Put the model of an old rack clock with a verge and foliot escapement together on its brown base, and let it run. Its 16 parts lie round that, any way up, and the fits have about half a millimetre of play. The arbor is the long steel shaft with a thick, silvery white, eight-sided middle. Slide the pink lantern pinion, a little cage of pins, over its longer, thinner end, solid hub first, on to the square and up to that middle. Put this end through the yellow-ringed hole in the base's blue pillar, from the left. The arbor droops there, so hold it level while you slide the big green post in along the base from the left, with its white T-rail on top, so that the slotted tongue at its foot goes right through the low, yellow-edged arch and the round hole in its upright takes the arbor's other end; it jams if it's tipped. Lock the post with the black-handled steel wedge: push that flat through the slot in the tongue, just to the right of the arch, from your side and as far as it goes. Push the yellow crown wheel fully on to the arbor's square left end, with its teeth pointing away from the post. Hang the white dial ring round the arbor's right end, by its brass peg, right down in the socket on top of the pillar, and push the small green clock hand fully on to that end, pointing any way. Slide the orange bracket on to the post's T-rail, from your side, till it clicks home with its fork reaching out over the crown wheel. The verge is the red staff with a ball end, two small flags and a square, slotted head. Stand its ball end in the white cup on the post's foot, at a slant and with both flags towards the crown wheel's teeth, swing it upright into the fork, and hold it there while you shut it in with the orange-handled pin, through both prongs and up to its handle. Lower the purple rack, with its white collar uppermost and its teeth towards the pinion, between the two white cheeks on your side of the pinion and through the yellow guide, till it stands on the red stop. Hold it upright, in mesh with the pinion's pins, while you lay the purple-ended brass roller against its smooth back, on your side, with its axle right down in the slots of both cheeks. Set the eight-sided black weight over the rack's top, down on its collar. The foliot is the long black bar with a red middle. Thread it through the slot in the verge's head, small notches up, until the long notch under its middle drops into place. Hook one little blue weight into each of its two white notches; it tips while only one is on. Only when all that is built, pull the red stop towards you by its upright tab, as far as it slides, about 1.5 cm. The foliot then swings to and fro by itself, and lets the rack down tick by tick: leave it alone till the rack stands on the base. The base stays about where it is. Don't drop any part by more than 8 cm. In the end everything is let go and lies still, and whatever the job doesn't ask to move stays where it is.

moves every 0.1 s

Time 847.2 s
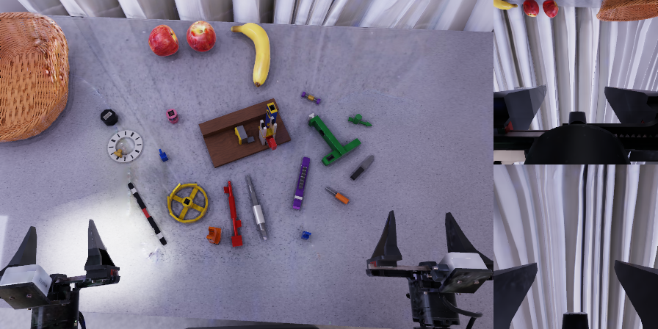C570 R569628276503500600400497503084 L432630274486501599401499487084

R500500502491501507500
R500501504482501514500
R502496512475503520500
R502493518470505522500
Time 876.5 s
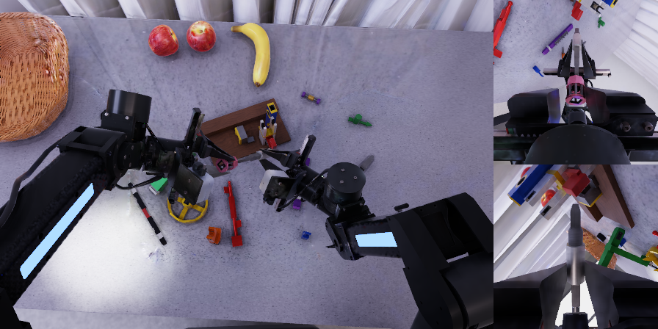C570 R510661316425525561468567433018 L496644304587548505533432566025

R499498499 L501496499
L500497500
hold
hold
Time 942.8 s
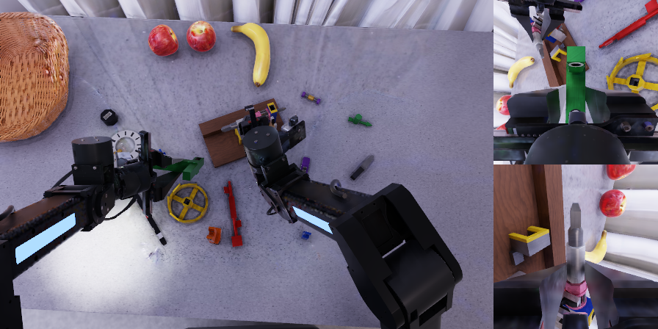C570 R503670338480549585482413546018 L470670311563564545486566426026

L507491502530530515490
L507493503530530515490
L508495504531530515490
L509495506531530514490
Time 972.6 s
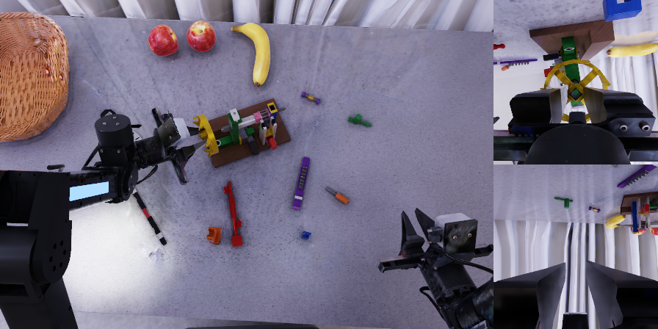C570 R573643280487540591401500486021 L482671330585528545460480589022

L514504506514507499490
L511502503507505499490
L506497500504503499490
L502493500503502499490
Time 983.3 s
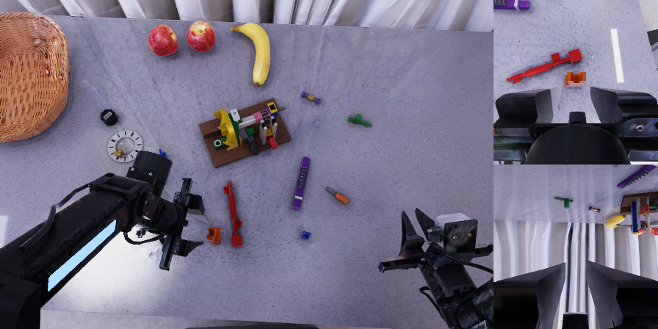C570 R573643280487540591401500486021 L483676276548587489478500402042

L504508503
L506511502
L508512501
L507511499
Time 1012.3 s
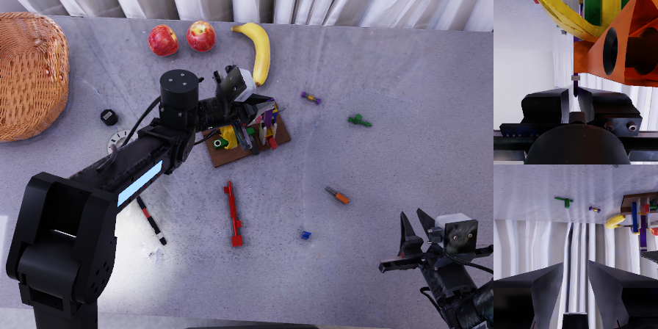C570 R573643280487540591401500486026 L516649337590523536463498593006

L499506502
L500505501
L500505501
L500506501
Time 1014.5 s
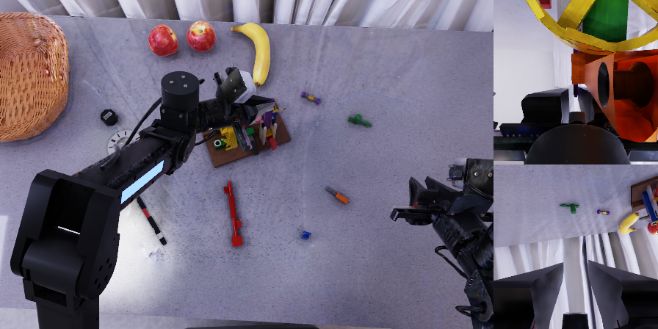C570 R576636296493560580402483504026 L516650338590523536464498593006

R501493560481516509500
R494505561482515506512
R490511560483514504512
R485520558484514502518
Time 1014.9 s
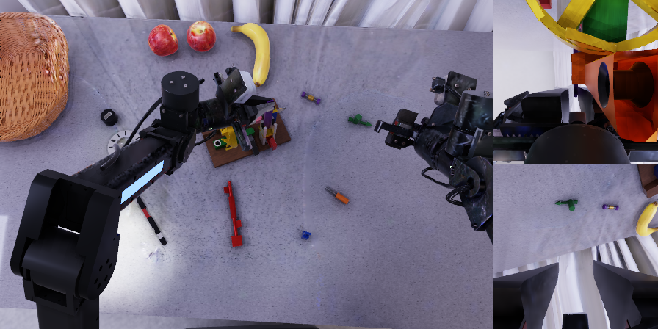C570 R572636320499575566405479523039 L516650338591523536464497593006

R481526555486513500512
R477534550488513497516
R475537546489512496510
R473543541490511495515
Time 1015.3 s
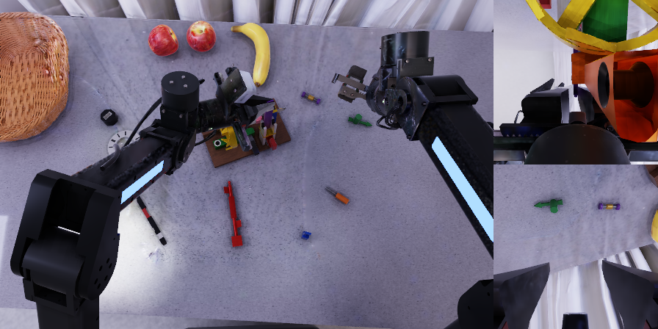C570 R561647341508583554408485537059 L516650338591523536464497593006

R472547537492511494511
R472553531493510493507
R472555527494509492500
R476555521495508493500
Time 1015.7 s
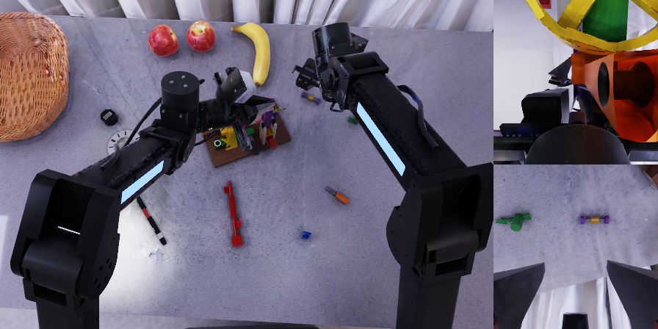C570 R548665354519586547411494546067 L516650338591523536464497593006

R480553517497506494500
R488546513498503495500
R496539511498501496500
R501523507
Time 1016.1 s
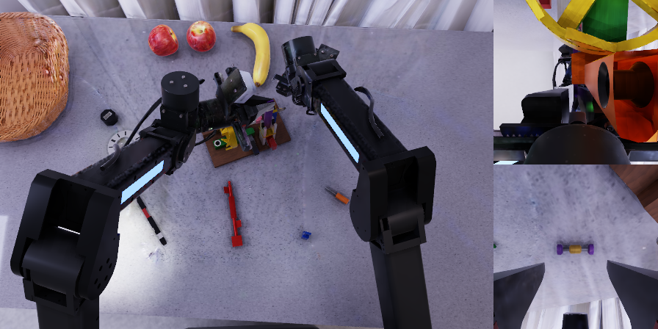C570 R542680359522587545412498547067 L516650338591523536464497593006

R502511502
R503505499
R504506498
R504507497
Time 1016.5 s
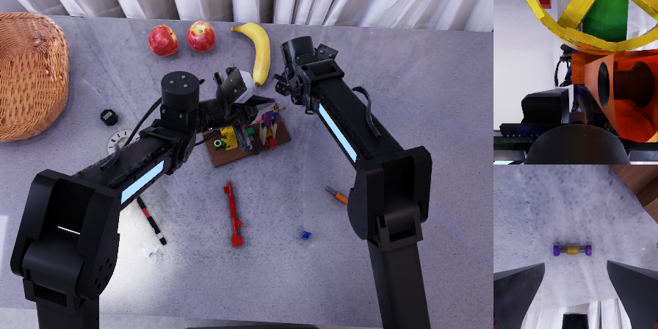C570 R542680360522586545412498547067 L516650338591523536464497593006

R504507497
R503506498
R501504498
R501502499
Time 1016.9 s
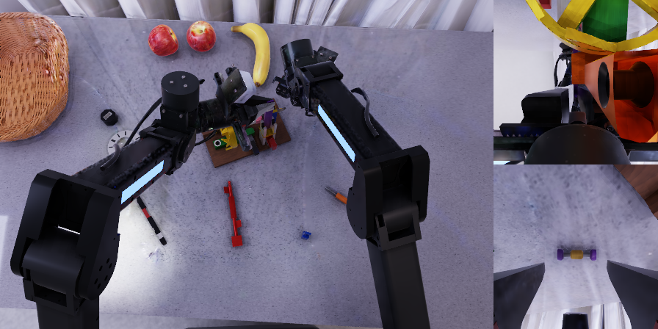C570 R543682359524586544412500548067 L516650338591523536464497593006

hold
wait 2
R500504503501499501500
R500507506501498501500
R502510507
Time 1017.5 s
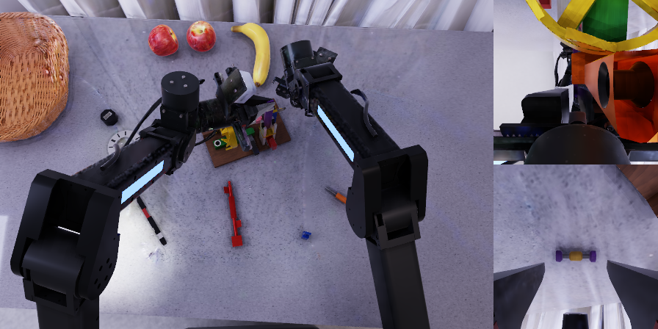C570 R543684360524586545412500547067 L516650338591523536464497593006

R503512506
R503510506
R502509506
R501506505500500501500
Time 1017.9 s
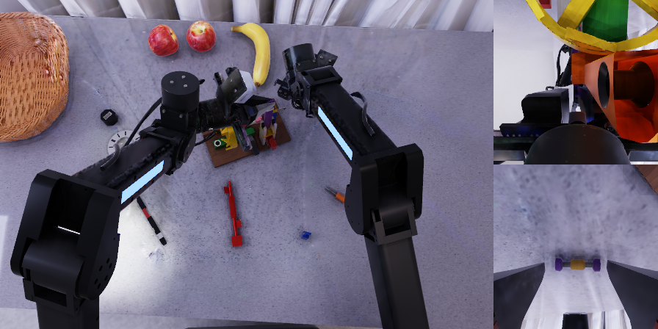C570 R544688362524586545412500547067 L516650338591523536464497593006

R501504504
R500502501500501501490
R500501500500500501490
R500501501500500501494
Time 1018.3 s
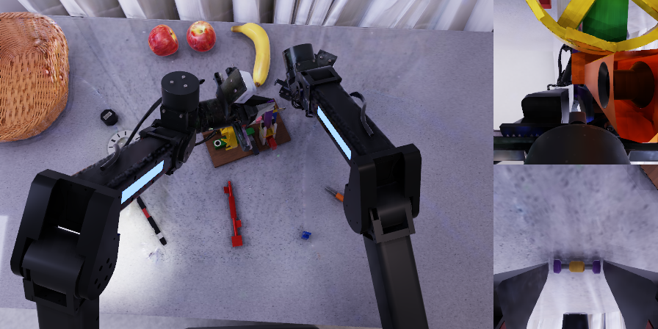C570 R544688362524586545412500547059 L516650338591523536464497593006

hold
hold
hold
R500500500500500501476
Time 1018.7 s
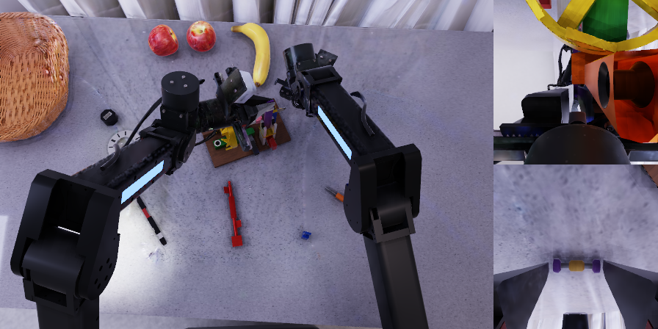C570 R544688363524586545412500547053 L516650338590523536464497593006

R500500500500500501476
R500500500500500500487
R500500500500500500488
R500500500500500500488
R500500500500500500488
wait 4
R500488496498500500490
R501476493496499499490
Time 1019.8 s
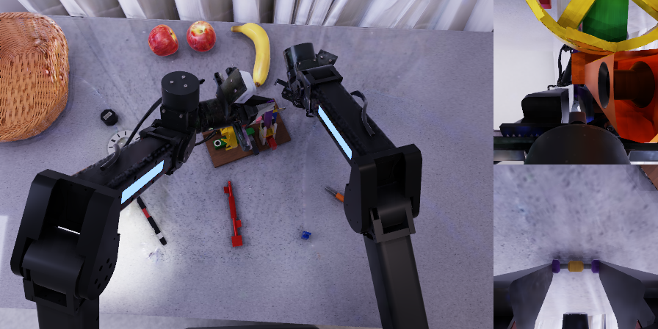C570 R545687362524587543412501547047 L516650338590523536464497593006

R498453496501498500490
R495434501507496502490
R494429489510494503490
R494435473511492502490
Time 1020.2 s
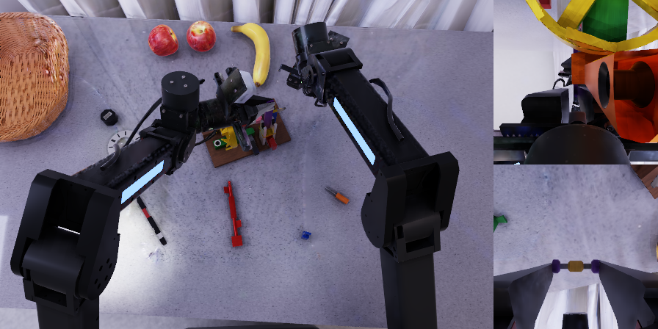C570 R545667357520585549410496543047 L516650338590523536464497593006

R493446462512490502490
R489452461514488502490
R479454458521481501490
R471454455527475500490
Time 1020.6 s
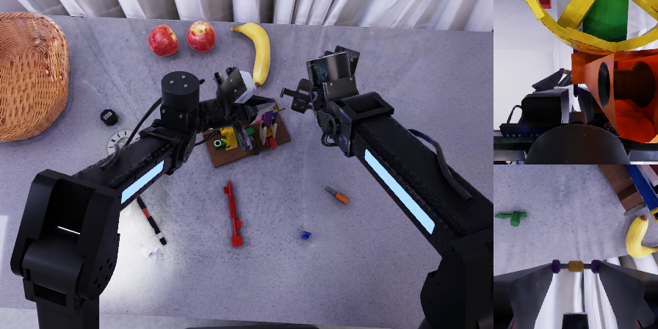C570 R541652338508576565404489525048 L516650338590523536464497593006

R461451460533470499490
R457450466536469499490
R459457471539471498490
R461464473541473498490
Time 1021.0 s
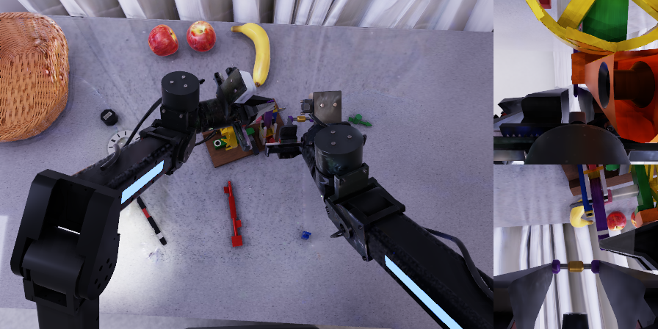C570 R527641323479545587402489482048 L516650338590523536464497593006

R467496491534479497490
R474523508527484497490
R483543519515491497490
R488545523508494498490
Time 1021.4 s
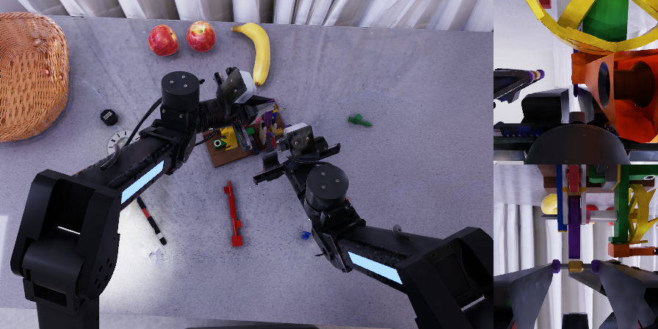C570 R519656325464526590407500463048 L516650338590523536464497593006

R490527528504499499490
R492516528500501500490
R495501518
R499500505
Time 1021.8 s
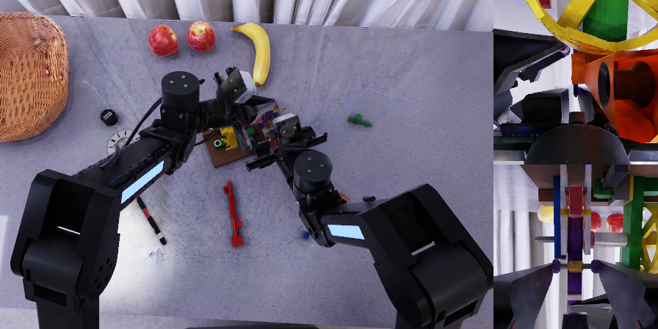C570 R516663333464526590407501463048 L516650338590523536464497593006

hold
R500498500
R500498500
R500497500
R500497501
R500497501
R499497501
R500498500
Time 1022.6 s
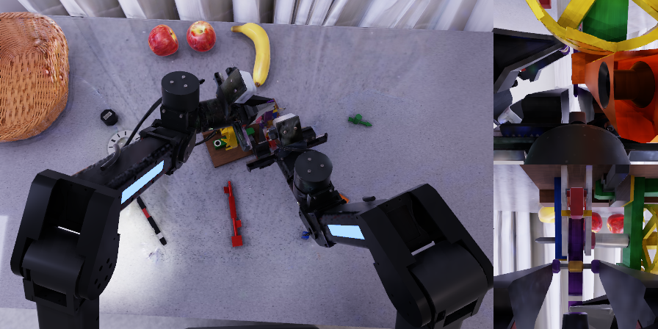C570 R516663333465526590407500463048 L516650338590523536464497593006

hold
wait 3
R499501502
R499504503
R499505502
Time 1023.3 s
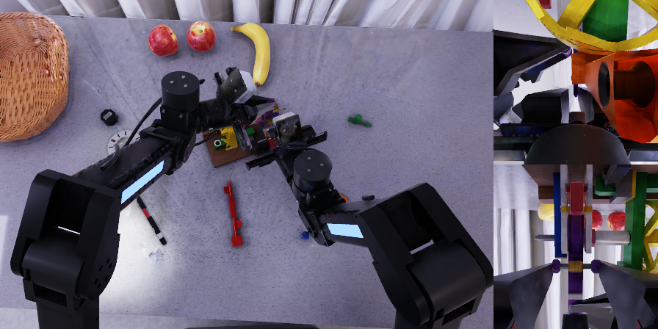C570 R516662334464525590407500463048 L516650338590523536464497593006

R499509501
R499509502
R499510501
R500511500
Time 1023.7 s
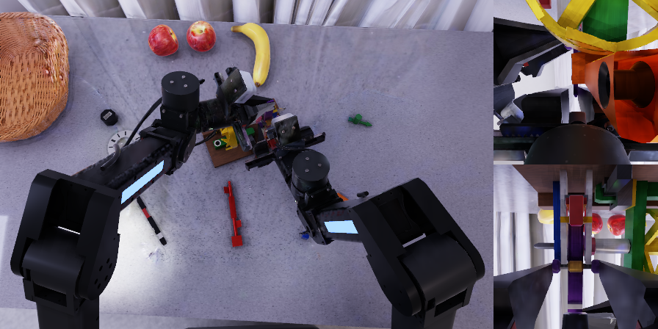C570 R516665335465525590407500463048 L516650338590523536464497593006

R500510500
R500509500
R500508500
R500507500
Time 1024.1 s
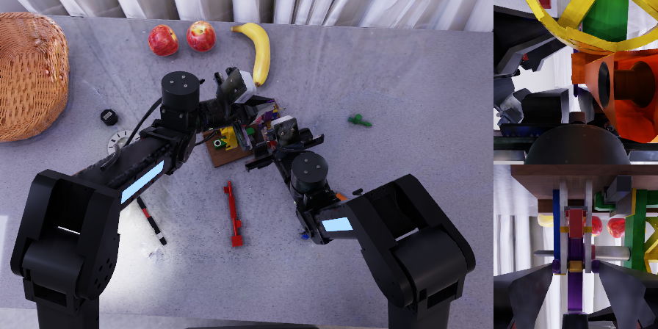C570 R516667335465525590407500463048 L516650338590523536464497593006

R500507500
R500507500
R500506499
R500504499
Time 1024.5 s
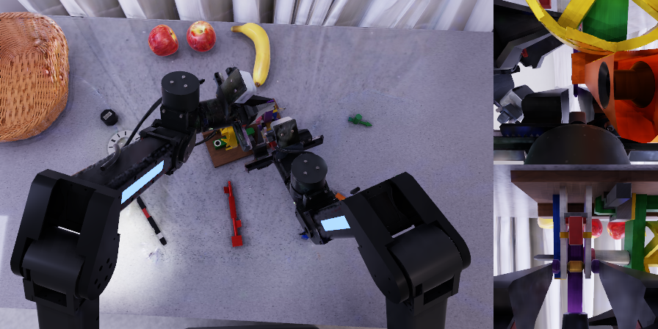C570 R516668335465525590407500463048 L516650338590523536464497593006

R500503499
R500504499
R500504499
R500503500
R500503499
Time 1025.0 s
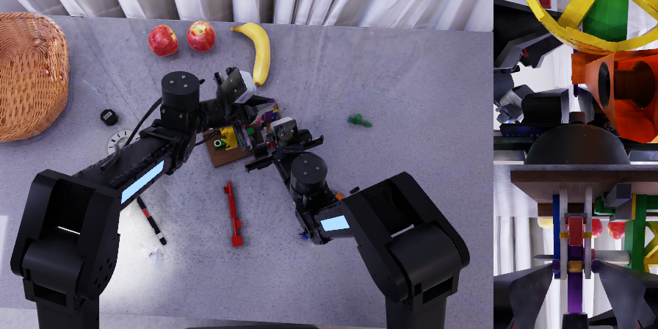C570 R516668335464525590407500463048 L516650338590523536464497593006

R500503499
R501503499
R501502500
R500502500
R500503499
R500502499
R500502500
R500502500
R501502500
R501502500
R500501500
hold
R500501500500500500514 L500501500499500500514
R500500500500500500510 L500501500499500500510
R500499500500500500506 L500500499499500499507
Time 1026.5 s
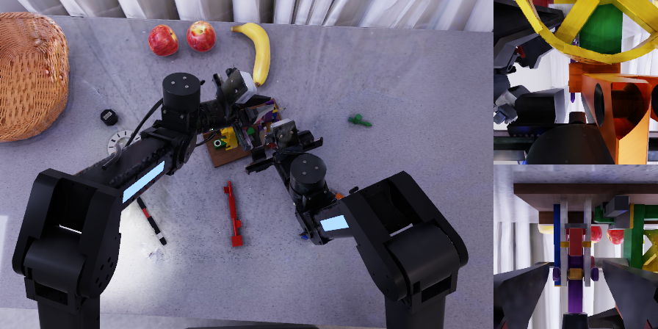C570 R516671334465528589407500463057 L515652339589525538461498592015

R500493502 L502494497500502498500
R500493502503500501500 L502495497500502498500
R500493501 L501495497
R501490491503499501500 L491495493500502499500
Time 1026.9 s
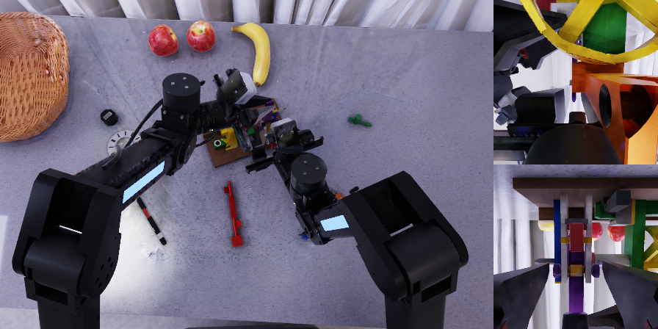C570 R516669334465526590407500463057 L516652337590525536463498593015

R503487481503498501500 L480496489500502501500
R515490477501498499500 L466495494496496505500
R525496476497498497500 L457496501493490508500
R541492478495500496500 L446497499487483513500
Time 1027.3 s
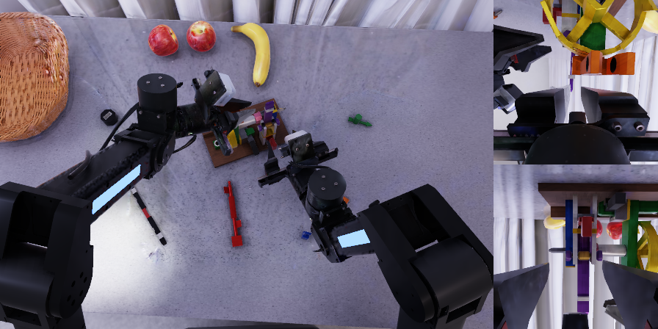C570 R524666325464528589407501463057 L503650335585533540456503590015

R547484479494501496500 L437498494483480517500
R549477479494502497500 L431497485482479520500
R548477477493502497500 L431498477481480521500
R547479471493502498500 L431505473479482522508
